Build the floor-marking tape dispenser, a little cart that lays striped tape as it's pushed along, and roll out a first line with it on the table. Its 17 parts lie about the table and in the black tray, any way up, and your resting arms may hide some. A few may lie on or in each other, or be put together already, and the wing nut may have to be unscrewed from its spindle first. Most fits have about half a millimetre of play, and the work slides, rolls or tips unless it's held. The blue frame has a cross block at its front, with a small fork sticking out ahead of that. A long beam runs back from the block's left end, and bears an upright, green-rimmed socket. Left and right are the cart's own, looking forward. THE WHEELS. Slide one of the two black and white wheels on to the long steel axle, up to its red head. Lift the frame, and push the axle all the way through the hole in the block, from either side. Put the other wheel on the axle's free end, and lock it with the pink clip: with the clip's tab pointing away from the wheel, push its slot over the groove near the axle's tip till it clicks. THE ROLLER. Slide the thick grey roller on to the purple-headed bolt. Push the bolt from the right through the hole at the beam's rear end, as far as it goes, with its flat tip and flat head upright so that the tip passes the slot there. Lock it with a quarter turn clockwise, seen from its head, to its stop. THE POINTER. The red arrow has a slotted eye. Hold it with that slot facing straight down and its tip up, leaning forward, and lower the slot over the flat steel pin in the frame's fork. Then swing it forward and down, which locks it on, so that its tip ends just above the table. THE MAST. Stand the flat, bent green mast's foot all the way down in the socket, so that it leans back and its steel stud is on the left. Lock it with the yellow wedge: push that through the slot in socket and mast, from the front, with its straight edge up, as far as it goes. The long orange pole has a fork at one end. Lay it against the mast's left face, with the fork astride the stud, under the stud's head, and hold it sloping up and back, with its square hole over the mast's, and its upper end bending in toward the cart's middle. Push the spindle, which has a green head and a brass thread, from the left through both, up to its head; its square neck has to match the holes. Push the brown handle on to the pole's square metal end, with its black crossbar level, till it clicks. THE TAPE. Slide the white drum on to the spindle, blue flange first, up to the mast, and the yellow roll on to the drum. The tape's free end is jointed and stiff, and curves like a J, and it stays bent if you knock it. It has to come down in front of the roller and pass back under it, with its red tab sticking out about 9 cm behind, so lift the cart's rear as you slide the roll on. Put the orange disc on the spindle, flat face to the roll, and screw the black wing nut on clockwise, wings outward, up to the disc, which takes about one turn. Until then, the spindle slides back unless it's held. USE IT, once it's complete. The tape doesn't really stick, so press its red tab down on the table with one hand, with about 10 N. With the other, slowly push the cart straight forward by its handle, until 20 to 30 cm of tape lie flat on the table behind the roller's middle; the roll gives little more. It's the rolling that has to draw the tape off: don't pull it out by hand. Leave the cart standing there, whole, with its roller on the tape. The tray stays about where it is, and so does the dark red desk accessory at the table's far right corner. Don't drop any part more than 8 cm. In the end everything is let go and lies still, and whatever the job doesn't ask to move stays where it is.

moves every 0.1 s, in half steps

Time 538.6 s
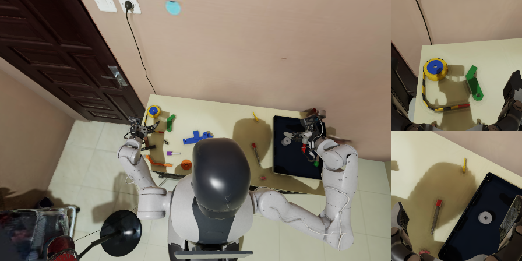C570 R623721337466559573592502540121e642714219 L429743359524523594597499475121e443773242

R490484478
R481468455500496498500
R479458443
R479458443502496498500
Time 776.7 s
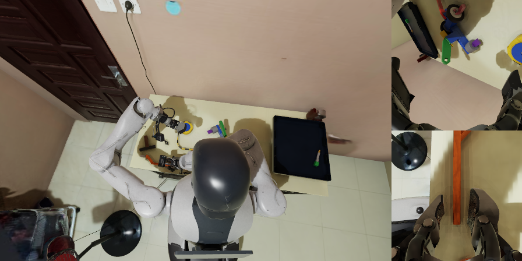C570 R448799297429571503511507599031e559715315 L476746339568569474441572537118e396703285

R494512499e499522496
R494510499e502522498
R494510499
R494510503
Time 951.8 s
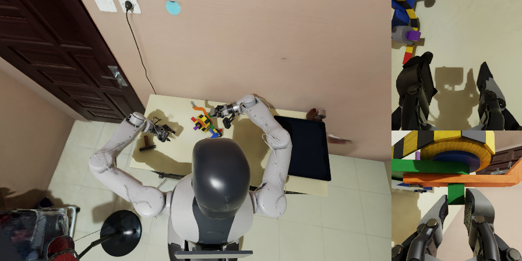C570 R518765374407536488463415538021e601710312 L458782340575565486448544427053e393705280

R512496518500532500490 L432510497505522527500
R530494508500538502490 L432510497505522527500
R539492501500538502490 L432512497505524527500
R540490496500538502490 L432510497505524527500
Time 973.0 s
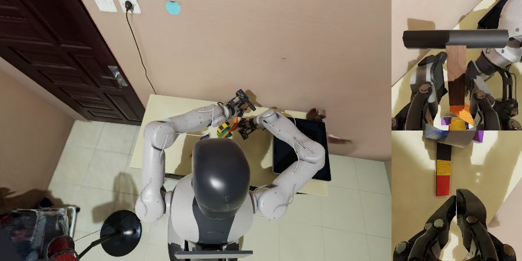C570 R566792366436576513447445564000e628702295 L569739374575549545554495416023e462672307

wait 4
R494522501
R490542502
R492532500
R492528500
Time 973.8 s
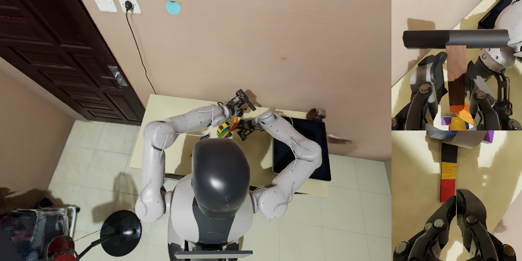C570 R565798366437576513447445564000e626704296 L569739374575549545554496416023e462672307

R491528504
R492528500
R494522501
R496518503
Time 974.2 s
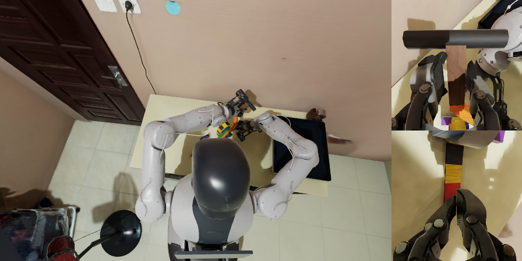C570 R564802366437576512446445564000e624706298 L569739374575549545554496416023e462672307

R496512501
R496510501
R498508502
R498506502
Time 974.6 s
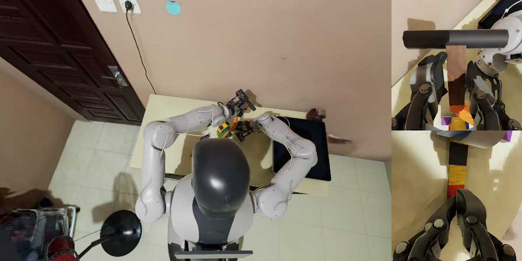C570 R564805366437576512446445564000e624708299 L569739374575549545554496416023e462672307

R498506502
R496508501
R498510500
R498510500
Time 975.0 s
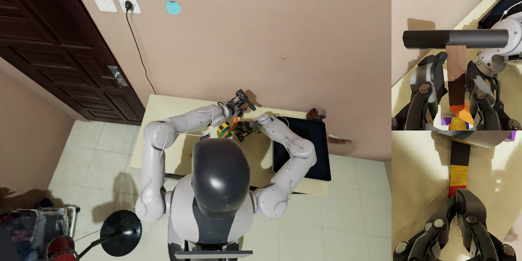C570 R564806366436576513447445564000e623709299 L569739374575549545554496416023e462672307

R498508500
R500506498
R500506498
R500506498
R500506498
R501506496
R501506496
R501506496
R501506496
R501508496
R501508496
R501508496
R501508496
R501508496
R501508496
R501508496
R501508496
R501508496
R501508496 L495502497500498502490
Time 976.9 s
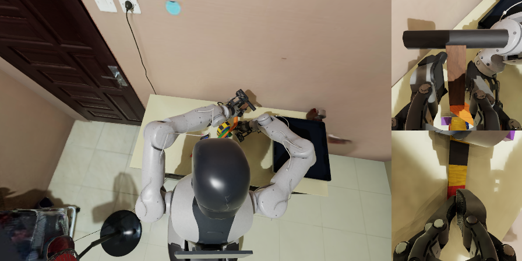C570 R564807367436576513447444564000e623709299 L569739374574549546554496416023e461671307

R501508496 L493504495500494502490
R501508496 L490506492
R501508496 L488506490
R501508496 L484506489
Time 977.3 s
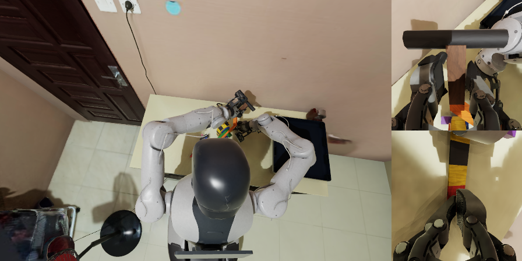C570 R563807367436576513447444564000e623709299 L568739373573548548556496417023e460670306

R501508496 L481506485
R501508496 L479508484
R501508496 L477508484
R501508496 L479506486
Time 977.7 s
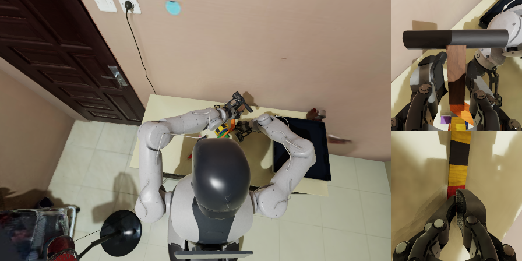C570 R563807367436576513447444564000e623709299 L564738370574548548556496417023e457668306

R501506496 L479506486
R501506496 L477508484
R501508496 L476510482
R504508497 L476514482
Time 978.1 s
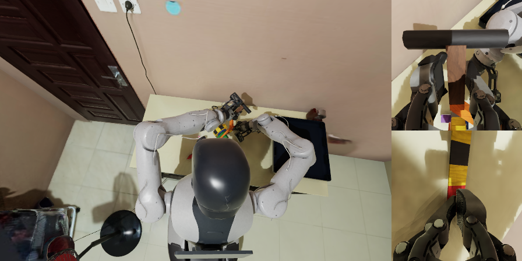C570 R563807366436576513447444564000e623709300 L561737368574547548556496417023e454666305

R506508499 L476516482e476502501
R506508499 L476514482e474502501
R506508499 L476516480
R506508499 L475518478494498503490
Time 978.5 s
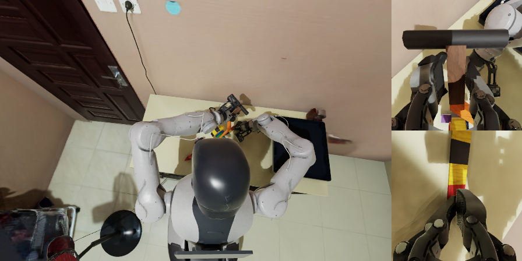C570 R563807366436575513447444564000e623709300 L558737366574547548556497417023e450666304

R506508499 L476516480
R506508499 L476516480
R508508498 L475518478
R508508498 L476516480
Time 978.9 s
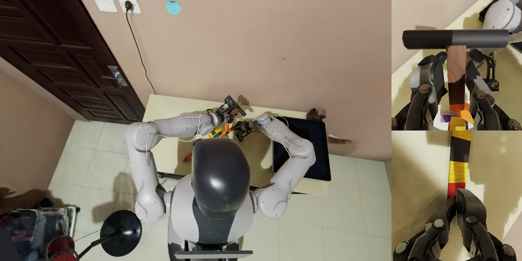C570 R563807366435575513447444564000e622709300 L554737363574547549557496418023e446665303

R508508498 L476518480
R508508498 L476516480
R508508498 L476516480
R508508498 L473520479
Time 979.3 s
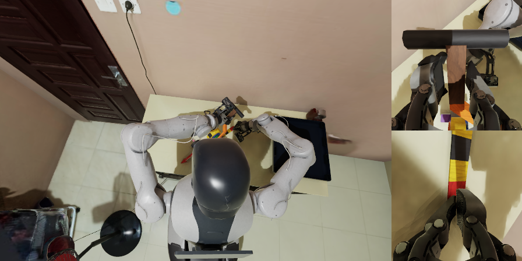C570 R563807366435575513447444564000e622709300 L551736361574547549557496418023e443663302

R508508498 L473520479
R508508498 L473522479497500505490
R508508498 L475520478e475506497
R507508497 L475516478e473506497
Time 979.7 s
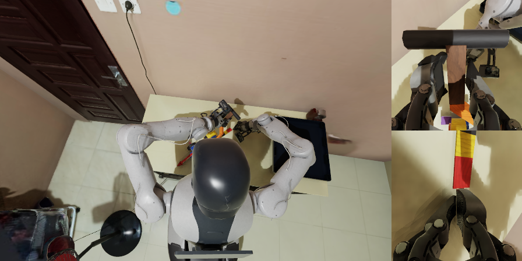C570 R563807366436576513447444564000e622709300 L546738358573548549557497418023e439663301

R504504497 L480506481
R504504499 L482506481
R504504499 L480506481
R504504497 L480508481
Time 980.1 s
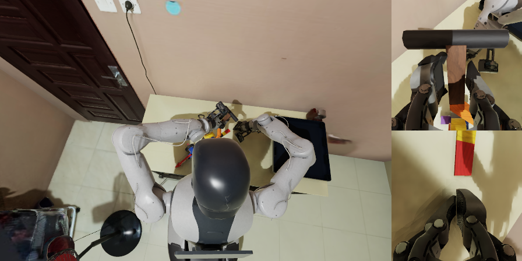C570 R563807366436576513447444564000e623709300 L543738356573548549557497418023e435663299

R504504497 L480508481
R504504499 L482508483
R504504499 L482508483
R504504497 L485508485
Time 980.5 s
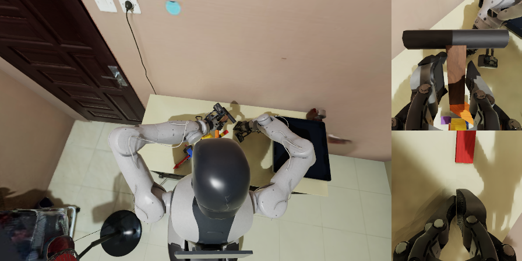C570 R563807366436576513447444564000e623709300 L539738354573548549557497418023e432662298

R504504497 L487508486
R504504499 L487508486
R504504499 L485508487
R504504497 L490508490
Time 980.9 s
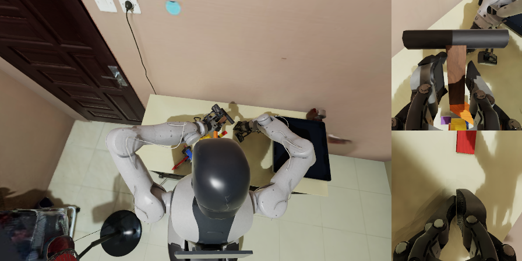C570 R563807366436576513447444564000e623709300 L538738352573548549557497418023e430661297

R504504497 L495508493
R504504499 L497508494
R504504499 L497508494
R504504497 L499506494
R504504497 L499506494
R504504499 L499506494
R504504499 L499506494
R504504497 L499506494
R504504497 L499506496
R504504499 L499506496
R504504499 L499506496
R502484498 L499506496
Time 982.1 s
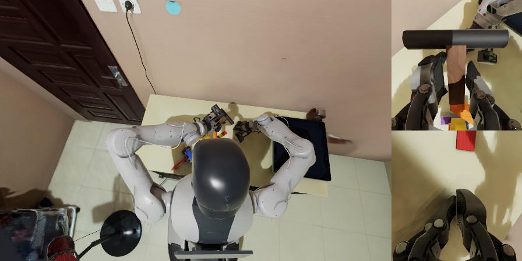C570 R563807366436576512447445564000e623709299 L537738352573548549557497418023e430661296

R499466496 L499506496
R478464490 L499506496
R460476481 L499506496
R447488469 L500506498
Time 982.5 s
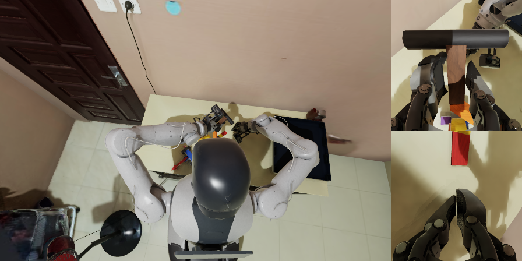C570 R559803362437577512446445564000e625706298 L537738352573548549557497418023e430661296

R445490468 L500506498
R447490469 L500506498
R452492473 L499506496
R464492481 L500506498
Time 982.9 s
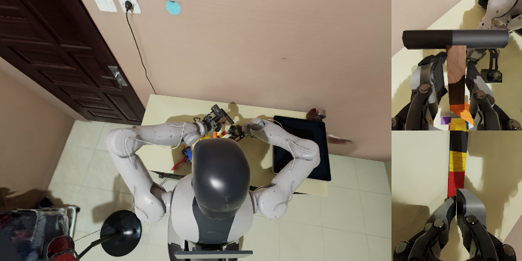C570 R549803356437577512446445564000e625705297 L537738352573548549557497418023e430661296

R473498485 L500506498
R478502490 L500506498
R482504493 L500506498
R489510496 L500506498
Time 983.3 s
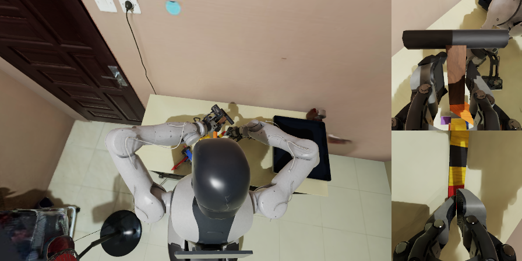C570 R546804354437576512446445564000e625705298 L537738352573548549557497418023e430661296

R494512499 L500506498
R496510501 L500506498
R498510502 L500506498
R498510502 L500506498
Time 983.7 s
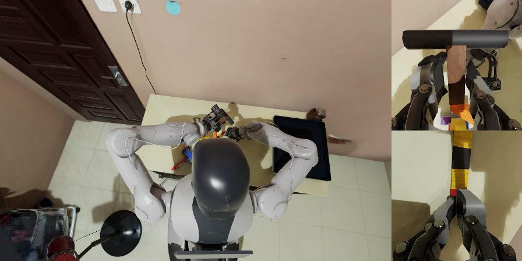C570 R546806354437576513447445564000e624707299 L537738352573548549557497418023e430661296

R498506500 L500506498
R498506500 L500506498
R498510500 L500506498
R500510498 L500506498
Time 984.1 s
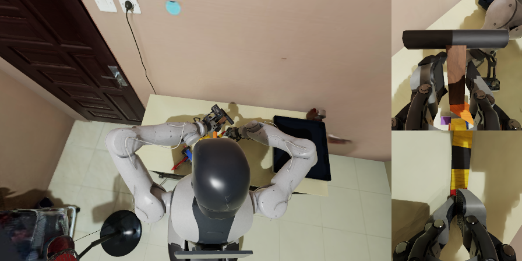C570 R545806355436576513447444564000e623707299 L537738352573548549557497418023e430661296

R502508498 L500504498
R501508496 L500504498
R501508496 L500506498
R501508496 L500506498
R501508496 L500504498
R501508496 L500504498
R501508496 L500506498
R501508496 L500506498
R501510496 L500504498
R501510496 L500504498
R501510496 L495506493
R503510495 L490504490
R503510495 L488506488
